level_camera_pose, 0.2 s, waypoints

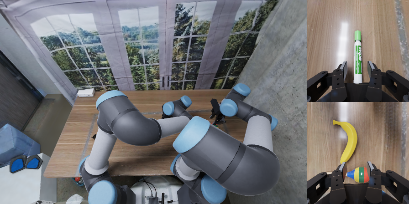R 388 788 487, -19 98 -1, -6 0 100, 40. L 59 921 544, -50 87 -4, -7 0 100, 40. Camera 956, -1 78 63, 100 1 0
R597697372481598499494500600040 L515730386450587496493500600040

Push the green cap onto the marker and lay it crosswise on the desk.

L516722386451587497493500600040
